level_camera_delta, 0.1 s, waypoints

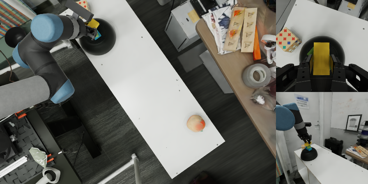R -194 875 293, 22 93 31, 82 0 -57, 34. Camera 1026, 0 100 4, 100 0 0

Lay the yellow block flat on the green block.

R500491499500500500535
